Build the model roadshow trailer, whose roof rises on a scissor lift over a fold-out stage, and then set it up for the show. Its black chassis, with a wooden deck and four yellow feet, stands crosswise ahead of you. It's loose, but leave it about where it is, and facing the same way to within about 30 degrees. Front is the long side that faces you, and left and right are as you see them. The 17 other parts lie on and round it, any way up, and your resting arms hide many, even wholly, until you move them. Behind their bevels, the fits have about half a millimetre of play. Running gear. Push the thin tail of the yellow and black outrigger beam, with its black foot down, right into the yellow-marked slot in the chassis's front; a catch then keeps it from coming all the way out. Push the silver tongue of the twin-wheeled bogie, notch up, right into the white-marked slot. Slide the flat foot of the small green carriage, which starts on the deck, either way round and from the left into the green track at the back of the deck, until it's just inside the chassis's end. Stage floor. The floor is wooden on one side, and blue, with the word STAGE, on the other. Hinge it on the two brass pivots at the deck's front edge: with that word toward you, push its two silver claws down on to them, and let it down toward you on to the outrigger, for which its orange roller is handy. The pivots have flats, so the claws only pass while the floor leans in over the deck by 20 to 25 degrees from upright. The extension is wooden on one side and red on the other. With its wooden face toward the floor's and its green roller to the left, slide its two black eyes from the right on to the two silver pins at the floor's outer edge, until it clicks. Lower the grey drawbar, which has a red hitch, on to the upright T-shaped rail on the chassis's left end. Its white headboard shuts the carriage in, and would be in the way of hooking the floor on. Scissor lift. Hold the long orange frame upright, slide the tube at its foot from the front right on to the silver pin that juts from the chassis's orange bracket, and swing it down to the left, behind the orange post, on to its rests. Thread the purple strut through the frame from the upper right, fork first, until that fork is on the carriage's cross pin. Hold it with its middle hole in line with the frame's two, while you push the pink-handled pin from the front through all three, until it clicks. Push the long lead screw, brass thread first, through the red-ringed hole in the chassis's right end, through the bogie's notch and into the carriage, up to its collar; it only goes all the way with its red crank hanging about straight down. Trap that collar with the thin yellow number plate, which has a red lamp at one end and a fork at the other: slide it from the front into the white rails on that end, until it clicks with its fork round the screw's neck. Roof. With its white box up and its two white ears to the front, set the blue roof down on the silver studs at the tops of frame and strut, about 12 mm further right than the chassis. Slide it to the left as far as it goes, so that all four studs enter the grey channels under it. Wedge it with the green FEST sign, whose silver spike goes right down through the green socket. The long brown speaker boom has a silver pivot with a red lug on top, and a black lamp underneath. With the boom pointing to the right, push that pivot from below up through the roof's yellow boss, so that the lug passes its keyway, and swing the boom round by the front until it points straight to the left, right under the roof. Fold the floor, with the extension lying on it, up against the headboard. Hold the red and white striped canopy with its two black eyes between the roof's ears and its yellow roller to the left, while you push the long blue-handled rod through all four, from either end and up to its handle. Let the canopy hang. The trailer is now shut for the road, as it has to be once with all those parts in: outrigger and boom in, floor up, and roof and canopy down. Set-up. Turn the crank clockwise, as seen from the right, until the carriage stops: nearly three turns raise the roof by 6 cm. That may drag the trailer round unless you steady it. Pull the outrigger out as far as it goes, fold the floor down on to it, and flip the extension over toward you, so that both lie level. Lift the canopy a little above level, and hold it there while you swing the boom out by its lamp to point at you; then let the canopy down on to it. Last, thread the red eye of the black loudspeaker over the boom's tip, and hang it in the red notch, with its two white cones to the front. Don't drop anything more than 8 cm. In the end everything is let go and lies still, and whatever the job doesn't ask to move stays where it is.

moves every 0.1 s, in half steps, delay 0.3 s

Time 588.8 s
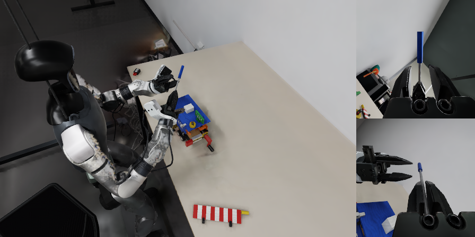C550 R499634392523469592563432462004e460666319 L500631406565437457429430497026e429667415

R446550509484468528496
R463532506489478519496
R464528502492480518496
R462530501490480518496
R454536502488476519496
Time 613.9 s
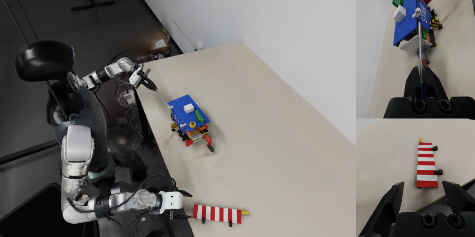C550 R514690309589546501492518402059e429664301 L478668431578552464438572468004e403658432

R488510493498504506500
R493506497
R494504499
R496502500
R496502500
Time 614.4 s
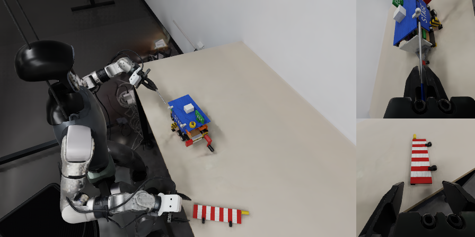C550 R513691307588548497487517402059e428664301 L478668431578552464438572468004e403658432

R496502500
hold
hold
hold
R510512502
R516520503
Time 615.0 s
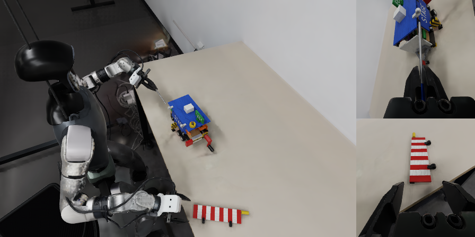C550 R512691307587549497487517402059e428664301 L478668431578552464438572468004e403658432

R519522502
R517520501
R516516503501500498500
R516514503
R513510501
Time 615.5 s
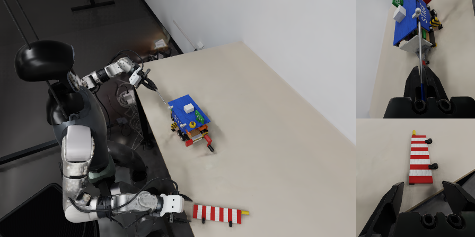C550 R515694307587549497487516402059e430665302 L478668431578552464438572468004e403658432

R513508501
R514508502
R514510502
R507510503
R501510503
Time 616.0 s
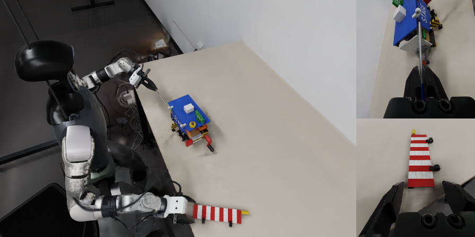C550 R518696307588548496487516402059e432666303 L478668431578552464438572468004e403658432

R498510504
R498510504
R498510504
R498510504
R497510503
R497508503
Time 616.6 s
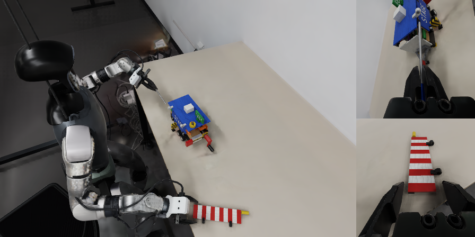C550 R519696307588547496487516402059e434667303 L478668431578552464438572468004e403658432

R497508503
R497508503
R497506503
R497506501
R497506501
R496506500
R495506502499500502460
R495506502499500502460
R497504501500500500460
R497504501499500502460
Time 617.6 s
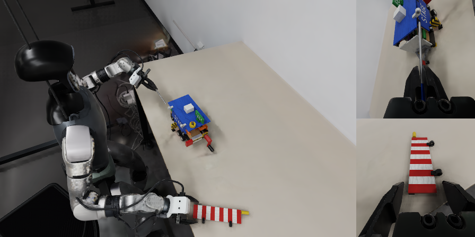C550 R520696307588547496487516402046e434667303 L478668431578552464438572468004e403658432

R498504499500500500460
R497504501500500500460
R497474501
R497446501
R500450500
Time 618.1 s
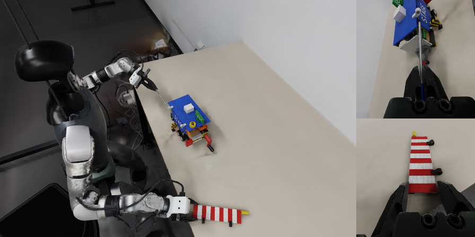C550 R519696307588547496488516402043e434666303 L478668431578552464438572468004e403658432

R510458498502500494490
R516464494500502489490
R517466492500502489490
R518466493499504487490
R518468493499504487490
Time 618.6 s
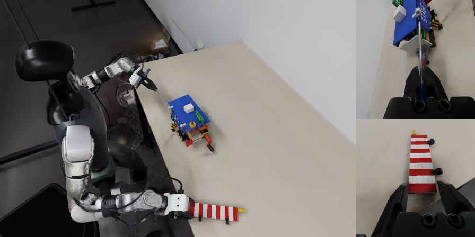C550 R517695308585553498488515402043e433665301 L478668431578552464438572468004e403658432

R515474496500502489490
R510482498501500494490
R505490498
R504494502
hold
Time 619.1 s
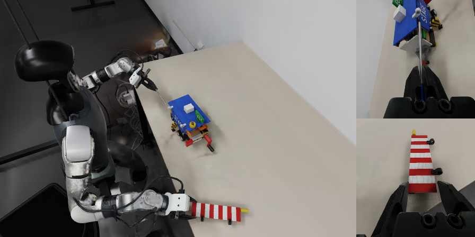C550 R519691307587549497488515402043e434665301 L478668431578552464438572468004e403658432

hold
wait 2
R510484528503486493490
R519466556504472486490
R524452576506462481490
R521452581506460481490
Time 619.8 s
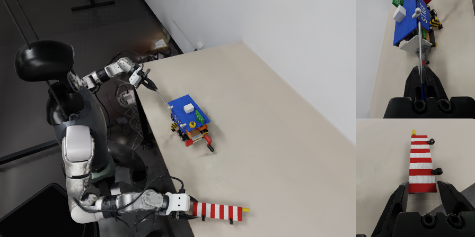C550 R520689309589546501493517402043e435665300 L478668431578552464438572468004e403658432

R516454579505460483490
R513454580503458482490
R507456579502458481490
R503458580502458481490
R495462576501460483490
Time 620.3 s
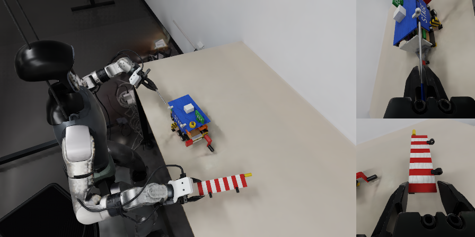C550 R525679325590534528522521405043e439663300 L478668431578552464438572468004e403658432

R492462575500458485490
R486464572498458484490
R484464572498458484490
R482470566496458483490
R478472565496458485490
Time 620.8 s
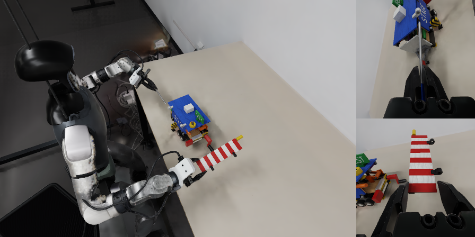C550 R524669342580522556554517417043e445662299 L478668431578552464438572468004e403658432

R475478559496460485490
R473480558496458485490
R471484553493458486490
R470486550491460485490
R466492544490460487490
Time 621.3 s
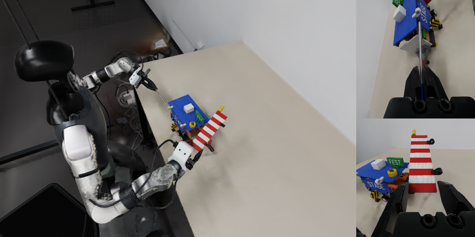C550 R519662357560514579579508439043e451659299 L478668431578552464438572468004e403658432

R466494542491460485490
R467498536488460486490
R466502533488460486490
R465506526486460487490
R466510522486460487490
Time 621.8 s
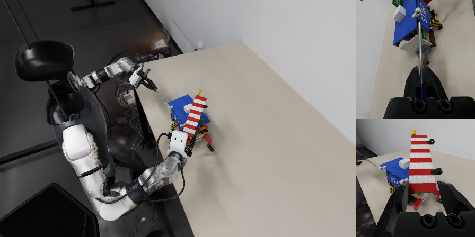C550 R510658368530515594595494470043e457656301 L478668431578552464438572468004e403658432

R467514516483460488490
R468516512483462488490
R469520506481462488490
R471522503481462488490
R476526496479462489490
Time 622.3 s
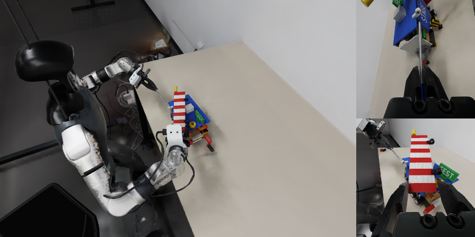C550 R502660372504523597599484499043e462654303 L478668431578552464438572468004e403658432

R477530492478464490490
R481534488477466492490
R484530487479470493490
R490524487483478493490e517480505
R502518496489486495490e517482507
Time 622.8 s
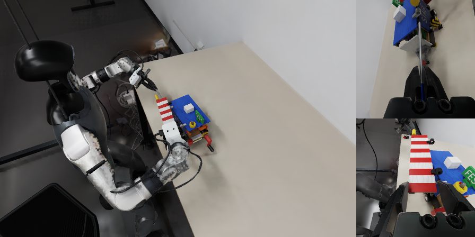C550 R495665372478537590593479531043e467651305 L478668431578552464438572468004e403658432

R510514502494492498490
R513510510499494502490
R515510506
R517512505496498498490
R515510505496498498490e516488513
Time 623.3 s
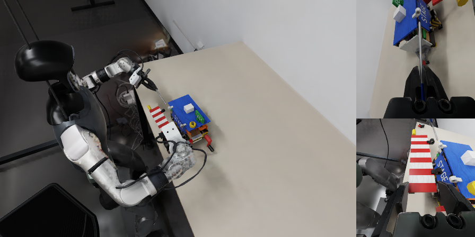C550 R495669371468545583587479544043e470649307 L478668431578552464438572468004e403658432

R511504505e512486507
R507500503
R505496504
R507494505
R507492505
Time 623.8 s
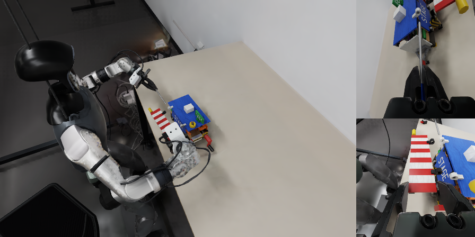C550 R496672371466548581586480548043e472648310 L478668431578552464438572468004e403658432

R507492505
R506494502
R504498502
hold
hold
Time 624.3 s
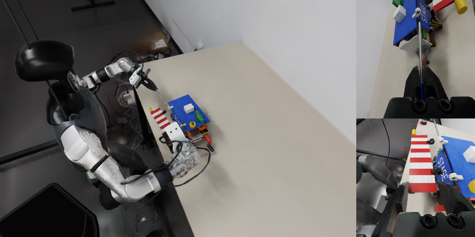C550 R497671371467547582586479547043e473648310 L478668431578552464438572468004e403658432

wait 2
R507500505
R514502508502498501490
R512502507
R510506502
R511508500
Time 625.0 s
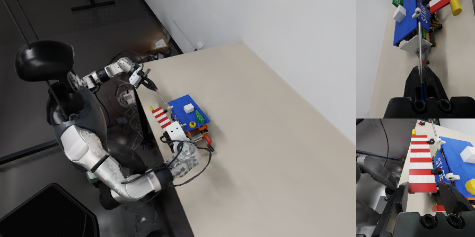C550 R498670373467546583586479546043e473648311 L478668431578552464438572468004e403658432

R512506503
R511506505e511486509
R514506504e510484507
R511506505
R506506502
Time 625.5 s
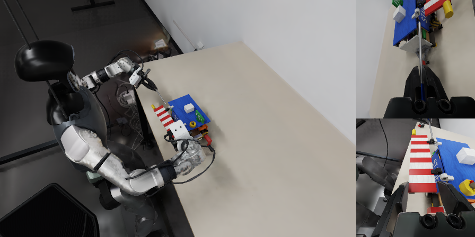C550 R501671374466546582586479547043e475647315 L478668431578552464438572468004e403658432

hold
hold
hold
hold
hold
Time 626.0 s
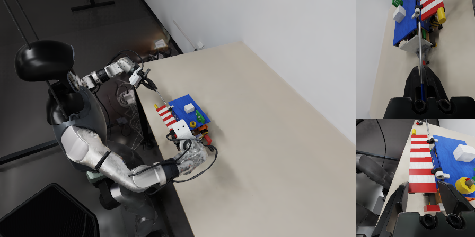C550 R502671374467546582586479546043e477646316 L478668431578552464438572468004e403658432

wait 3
L503500493
R500498500500502500490 L508498486500498500497
R500498500 L507498488
L507500488
L507500488
L508500486502498501497
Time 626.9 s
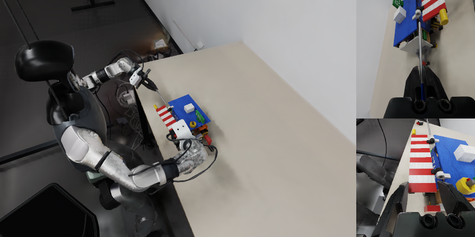C550 R502671375467547582586479547043e477646316 L479668430578552465438572468004e404659432

L509498484
L510498482
Re503486497 L509498484
Re503486497 L507500490
L504500495
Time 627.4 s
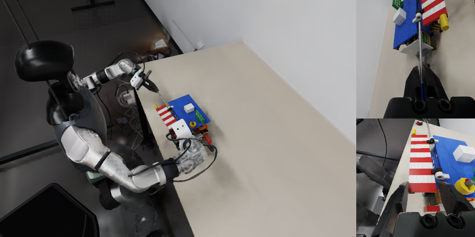C550 R502671375467546582586479546043e477645316 L480667428578553466438571468004e404659432

hold
hold
hold
hold
hold
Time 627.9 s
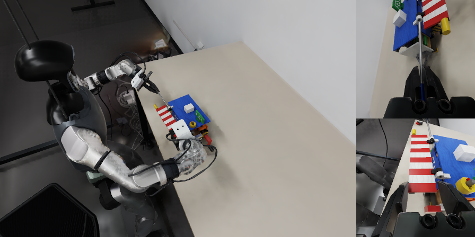C550 R502671374467546582586479546043e477644315 L481667426578553466438571467004e404659431

hold
hold
L502500496
L502500494
L503500493
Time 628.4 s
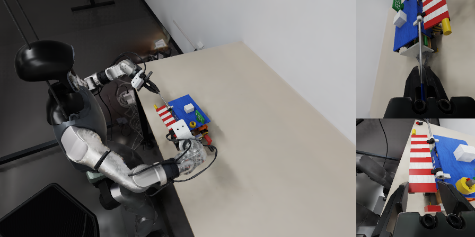C550 R502671374467546582586479546043e477644315 L481667426578552466438572468004e405660431

L506500492
L507500490
L505502489
L505502489
L507500488
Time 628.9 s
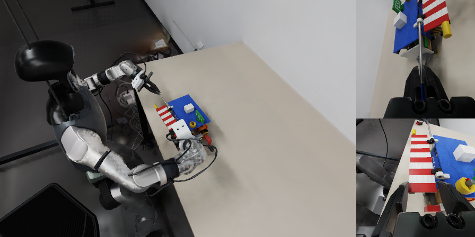C550 R502671374467546582586479546043e477644315 L482667424578552466438572468004e405660431

L508500486
L508502486
L506502487
L506502487
L504500491
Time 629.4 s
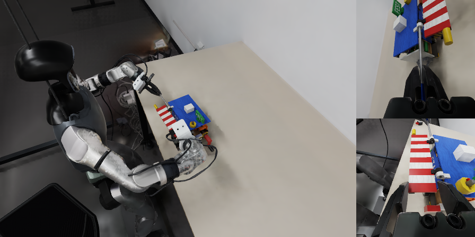C550 R502671374467546582586479546043e477644315 L484667422578552466438571467004e406661431

L502500494
hold
hold
hold
L507500490
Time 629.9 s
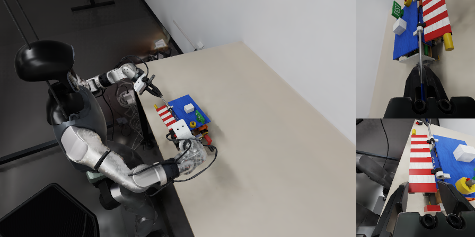C550 R502671374467547582586479546043e477644315 L484667420578552466438571467004e407661430

L511500481
L509502484
L506502485
L508500486
L510500482
L507500490
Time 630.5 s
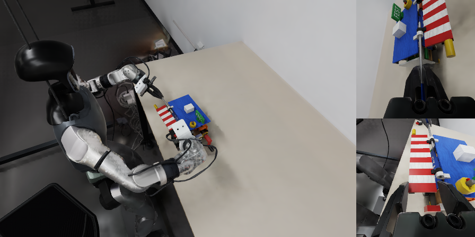C550 R502671374467547582586479546043e477644315 L486667418578552466438572467004e409662430

L505502489
L507500490500498500497
L508500486
L507500488
L503500493
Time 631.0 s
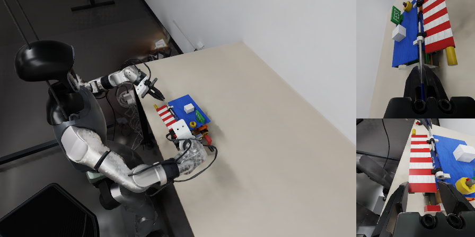C550 R502671374467547582586479546043e477644315 L487667415578552466438571467004e410662429

hold
hold
hold
L501500498502500501519
L501500498502500501519
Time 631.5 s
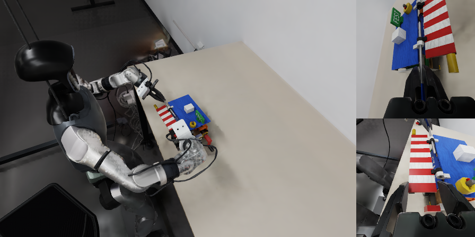C550 R502671374467547582586479546043e477644315 L488667413578552466438571467004e411663429

L500502500500500500514
hold
hold
hold
hold
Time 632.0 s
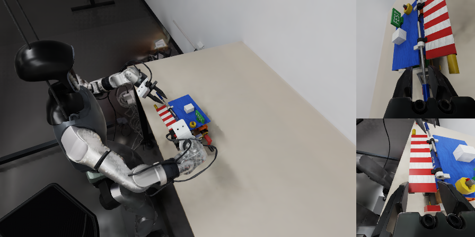C550 R502671374467547582586479546043e477644315 L488667413578552466438572468022e411663429

L489500521
L479498539
L473498547
L475494542
L480494535
L487496520
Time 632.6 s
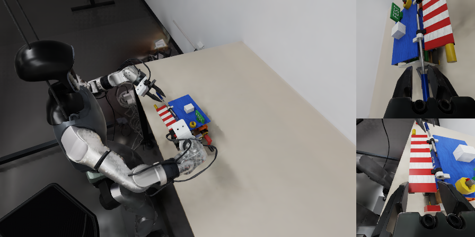C550 R502671374467547582586479546043e477644315 L485668418578553468438571467022e409662430

L488496517
L489498515
L489498519
L488498517
L488498517
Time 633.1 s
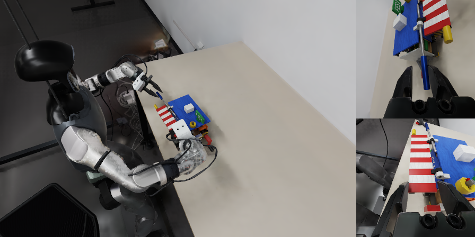C550 R502671374467547582586479546043e477644315 L482667424579552467439572467022e405660431

L489498515
L492498514
L494498508
L496498505
L497498503
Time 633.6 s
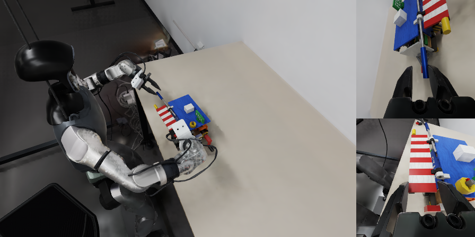C550 R502671374467547582586479546043e477644315 L481667427579552467439572467022e404660431

L497498503
hold
hold
hold
hold
hold
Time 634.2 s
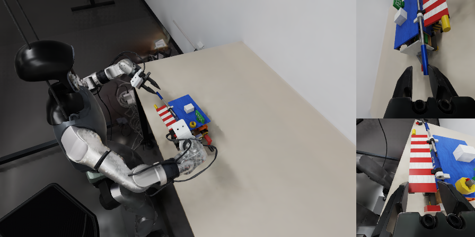C550 R502671374467547582586479546043e477644315 L480667428579552467438572467022e404659432

L500506500496500498500
L502512501493500497500
L502510501493500495500
L504510500492500494500
L504512500490500493500
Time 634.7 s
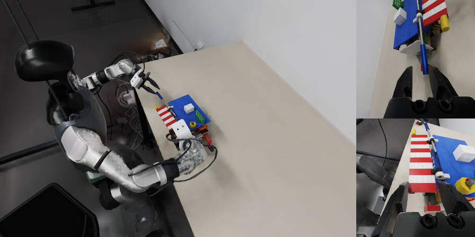C550 R502671374467547582586479546043e477644315 L480668428579552466438571466022e404660431

L503510499492500494500
L501506498
hold
hold
hold
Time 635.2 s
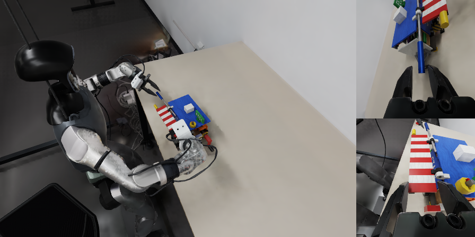C550 R502671374467547582586479546043e477644315 L480671428580548464441571463022e403661430

hold
hold
L501500498498500499478
L501500498500500500478
L500500500500500500490
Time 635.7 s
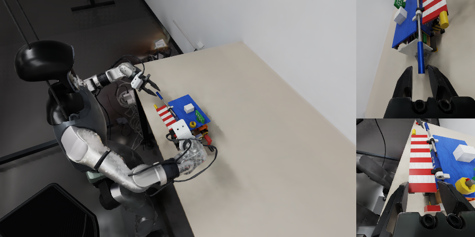C550 R502671374467547582586479546043e477644315 L480671428580547464441571462022e403661430

L500500500500502500491
L500500500500502500491
L500500500500500500491
hold
hold
hold
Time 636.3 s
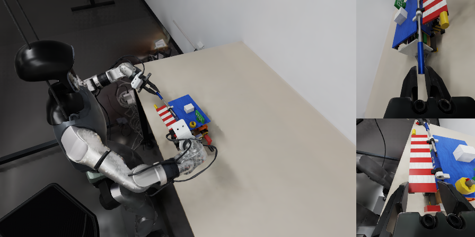C550 R502671374467546582586479546043e477644315 L481671428580547463441571462010e403661430

hold
L503494497506502502491
L504490495511502505492
L506486492514502508491
L507486490514500508491
L512492483509500504492
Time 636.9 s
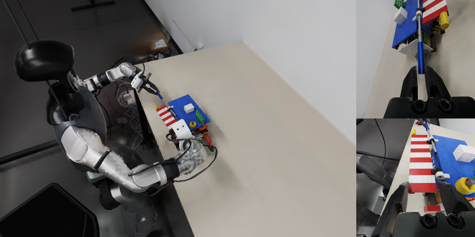C550 R502671374467546582586479546043e477644315 L481670428580549464440571464010e404661430

L514498478
L511500485
L509502484
L511502485
L512500483
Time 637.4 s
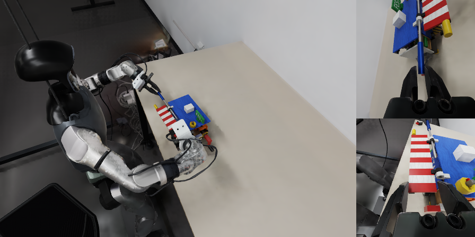C550 R502671374467546582586479546043e477644315 L483668424578553466438571468010e406660431

L507500490
L507500490
L509500489
L511502485
L510500487
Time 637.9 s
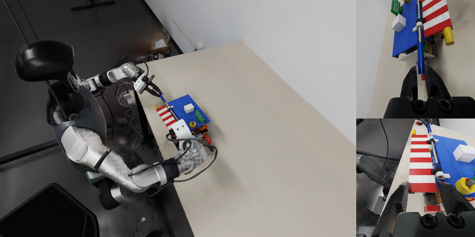C550 R502671374467547582586479546043e477644315 L484668422578553467438571468010e407661431

L506500492
L503500497
hold
hold
L504500495
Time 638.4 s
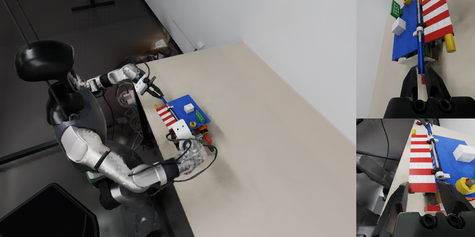C550 R502671374467546582586479546043e477644315 L485668420578553466438571468010e408661430

L505500493
L507500490
L507500490
L507502490
L506502492498500499491
L507502490
